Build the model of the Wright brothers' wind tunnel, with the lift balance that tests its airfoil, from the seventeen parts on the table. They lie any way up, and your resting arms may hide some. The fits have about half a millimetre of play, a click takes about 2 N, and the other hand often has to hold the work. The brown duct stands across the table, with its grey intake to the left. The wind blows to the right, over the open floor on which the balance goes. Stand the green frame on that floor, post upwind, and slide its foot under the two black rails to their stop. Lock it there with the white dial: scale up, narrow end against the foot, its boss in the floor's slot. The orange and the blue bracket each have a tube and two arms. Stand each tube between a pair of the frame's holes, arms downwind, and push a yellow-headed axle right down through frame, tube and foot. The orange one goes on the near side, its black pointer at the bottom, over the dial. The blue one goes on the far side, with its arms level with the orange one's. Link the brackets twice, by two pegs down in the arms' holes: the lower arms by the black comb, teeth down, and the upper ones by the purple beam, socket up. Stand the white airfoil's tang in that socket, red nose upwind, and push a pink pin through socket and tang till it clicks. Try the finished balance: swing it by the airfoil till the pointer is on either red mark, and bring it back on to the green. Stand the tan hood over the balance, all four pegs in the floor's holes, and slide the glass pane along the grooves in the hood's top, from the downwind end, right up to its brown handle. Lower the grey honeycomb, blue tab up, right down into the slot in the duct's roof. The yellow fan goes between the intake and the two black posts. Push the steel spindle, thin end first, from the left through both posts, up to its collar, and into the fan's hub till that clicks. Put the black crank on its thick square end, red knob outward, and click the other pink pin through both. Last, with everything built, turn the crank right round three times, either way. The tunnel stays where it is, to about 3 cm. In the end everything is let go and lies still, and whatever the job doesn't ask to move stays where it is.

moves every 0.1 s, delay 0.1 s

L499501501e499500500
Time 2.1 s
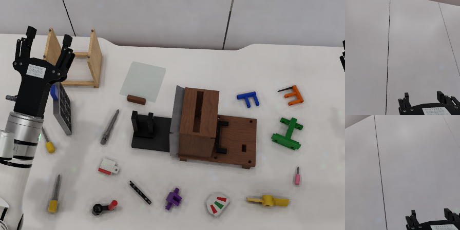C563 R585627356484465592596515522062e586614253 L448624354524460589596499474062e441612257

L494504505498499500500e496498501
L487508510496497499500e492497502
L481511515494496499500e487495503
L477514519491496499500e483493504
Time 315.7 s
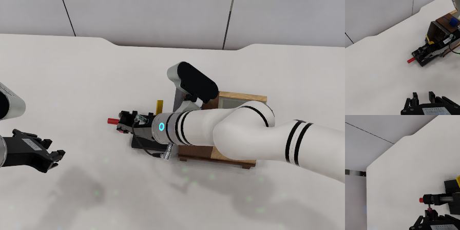C563 R473675334437571530572569489008e565592280 L448653312529588538579500439028e394569238

R502500507
R502500505
R501500502
R501500502
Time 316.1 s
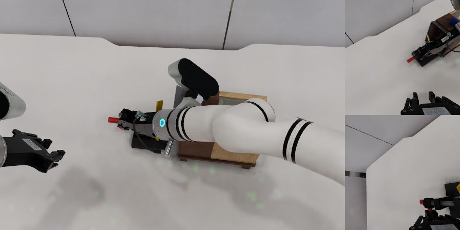C563 R474675335437571530572569488008e564593280 L448653312529588538579500439028e394569238

R501500502
R501500502
R501500502
R501500502
R501500502
R501500502
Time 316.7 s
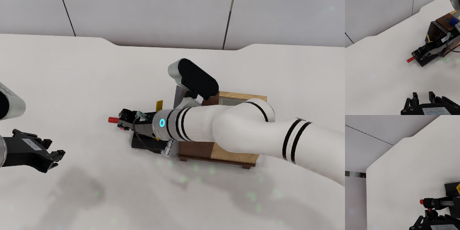C563 R474675335437571530572569488008e564593280 L448653312529588538579500439028e394569238

R501499502
R500500501500500500514
R499500499500500500509
R507491496500500500505 L505505505504506503500
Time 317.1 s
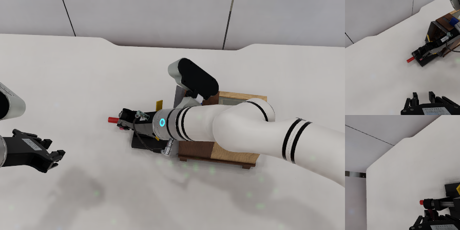C563 R474675336437571531571569487017e566591281 L448653312529588538579500439028e394570238

R514481490 L510510510509512506500
R516475500504501491500 L514511513511514506500
R513473506506502483500 L515511513510515506500
R511468508508501477500e480456515 L515511514510514506500
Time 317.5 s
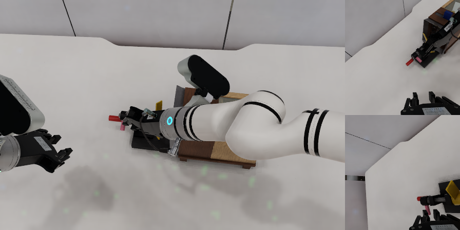C563 R480668334445577533577562483016e568581285 L452658316528586543564517425028e396575240

R509465510509500478500 L515510515511513506500
R510468505506501480500 L515511514510514507500
R511470503505502480500 L514512514510514507500
R512469502504501480500 L514511515511513507500
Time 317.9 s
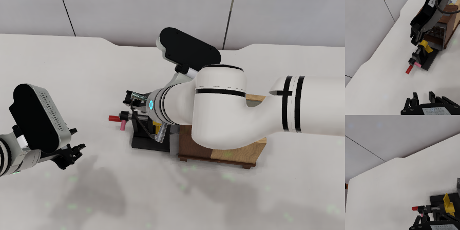C563 R485655338472586543592538486016e558566288 L456662322528582550545535418028e399581242

R513469501503501480500 L514511513510512508500
R516469500502502481500 L514511513509512508500
R517470498502501482500 L513511513509512508500
R512480498501500488500 L509507509507508505500
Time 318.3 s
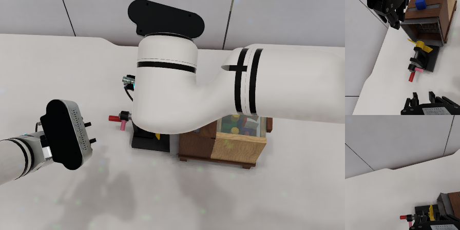C563 R493642340497588548598512485016e546556285 L460668328526579556524551417028e402587244

R513481498500500490500 L509506507506507504500
R521477497500500487500 L508509509507508506500
R519476498500500487500 L508509508506508506500
R521478498500499488500 L509507508506507505500
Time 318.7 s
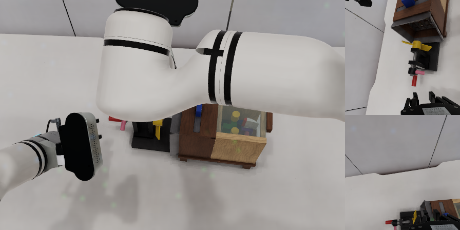C563 R500633340512587549599495485016e542550283 L463671331526576560510560420028e405592245

R525479495499499489500 L508507509506507506500
R528479496499499489500 L509508507505507506500
R520485498500499492500 L507505506504505504500
R516490496499498494500 L506504505503503502500
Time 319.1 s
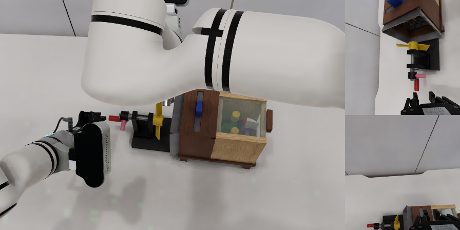C563 R510626339523584549597482486016e541546282 L465674334525574563497565424028e408595247

R517492494498498495500 L505505505502502501500
R518493496499499495500 L505505504501502501500
R515495496499499496500 L504503503501502501500
R512496496499499497500 L504502503
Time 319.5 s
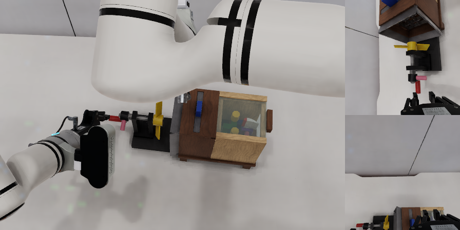C563 R515623338527583548596476488016e544543282 L466676336525573564494567426028e409596248

R510497497499499497500 L503502502501501500500
R509498497499499497500 L503502502
R508499497 L502503501501501501500
R508498497499499498500 L502502501
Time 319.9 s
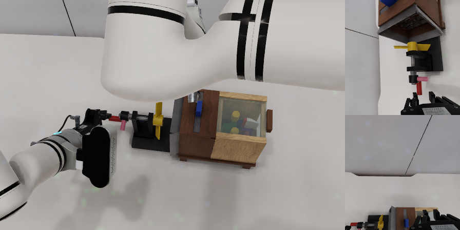C563 R518621338528583548596474490016e546542283 L466676337525572564492568427028e410597248

R508498497499499497500 L503502501
R507499497 L502502501
R504500497 L502501500
R503501498 L502500500
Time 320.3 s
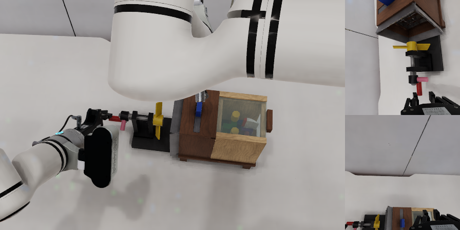C563 R520620338529582548595472491016e547541283 L466677337525572565492568427028e411597248

R502501498
R502501498
R502501498
R502501498
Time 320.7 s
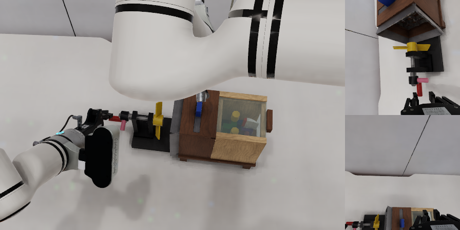C563 R521620337529582548595471491016e547541283 L467677337525572565492568427028e411598248

R501501498
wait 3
L502504504
L504508508500501500500
L505504506
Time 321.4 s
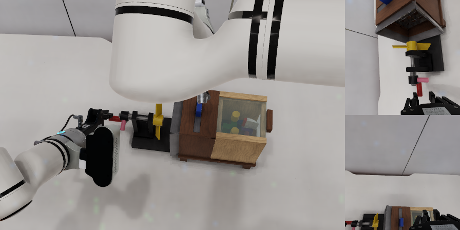C563 R521621337530582548595471491016e547541283 L467679339525572564491568427028e412598249

L504503506
L504505506
L504505504
L504503503
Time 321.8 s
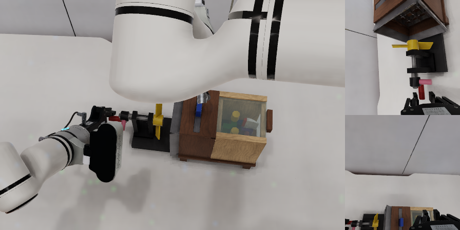C563 R521621337530582548595471491016e547541283 L468681341526572564491568427028e414599252

L503504504
L503504504
L503503503
L502502502
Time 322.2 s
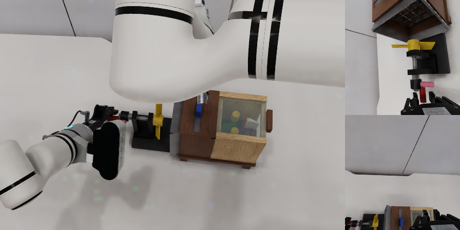C563 R521621337530582548595471491016e547541283 L468682342526572564491568427028e415599253

L502501501
L502500501500500500492
L501500501500500500492
L499500500500500500475
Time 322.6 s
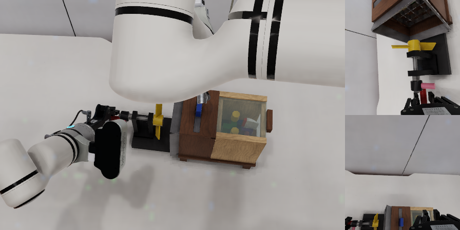C563 R521621337530582548595471491016e547541283 L469683343526572564491568427021e416600253

L498500499500500500479
L499500499500500500489
L499500499500500500489
L499500500500500500489
hold
L498498491
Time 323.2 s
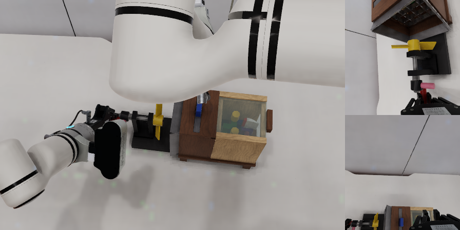C563 R521621337530582548595471491016e547541283 L469683343526572564491568427012e415600252

L496497483
L496492482
L496486485
L498482492
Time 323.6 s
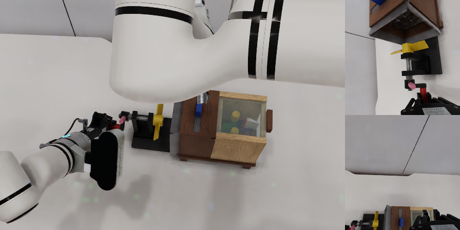C563 R521621337530582548595471491016e547541283 L468679336526572564491568427012e412599248

L499479497
L500479504
L501481510
L502485517
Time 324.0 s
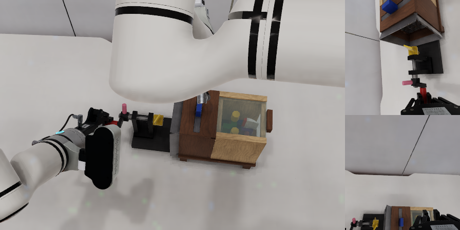C563 R521621337530582548595471491016e547541283 L468672337526572564491568427012e410596250

L503489521
L504497522
L505504521
L506511516
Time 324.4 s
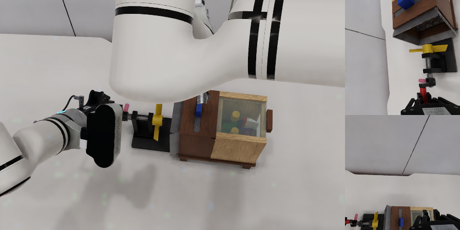C563 R521621337530582548595471491016e547541283 L468670345525572564491568427012e411594256

L505515513
L503519506
L502521501
L501520493
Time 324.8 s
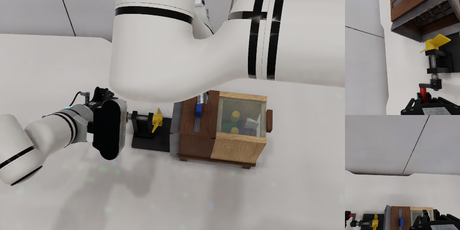C563 R521621337530582548595471491016e547541283 L469678349525572564491568427012e415596258

L500517488
L498512483
L497508480
L496500478
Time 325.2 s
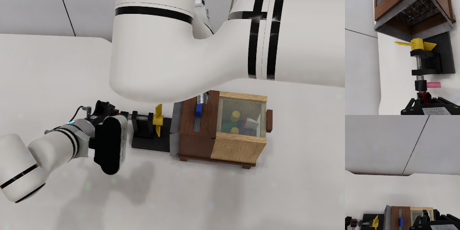C563 R521621337530582548595471491016e547541283 L469683342526572564490568428012e415600253

L496494479
L496487484
L497483488
L498480496
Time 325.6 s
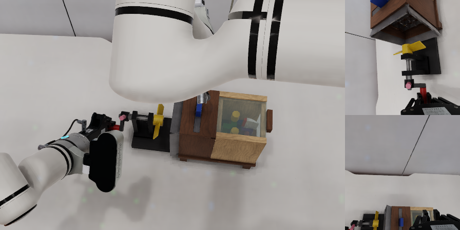C563 R521621337530582548595471491016e547541283 L468678335526572564491568427012e412599247

L500479502
L501481509
L502483515
L503489519e501488522
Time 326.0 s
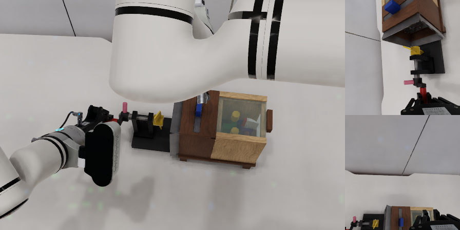C563 R521621337530582548595471491016e547541283 L468671338526572564491568427012e410596250

L504494522
L504502521
L504508519
L505514514
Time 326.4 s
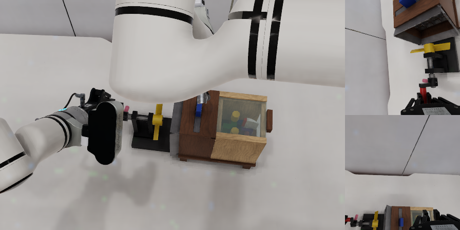C563 R521621337530582548595471491016e547541283 L469671346525572564491568427012e412594257

L504518510
L503521502
L501521496
L500518488
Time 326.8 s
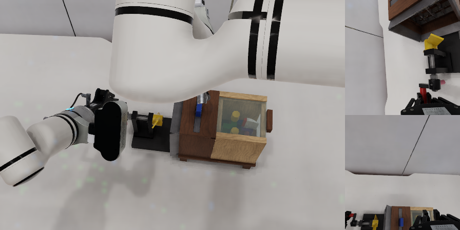C563 R521621337530582548595471491016e547541283 L469679348526572564491568427012e415597257

L499514484
L498508480
L497502479
L496496480
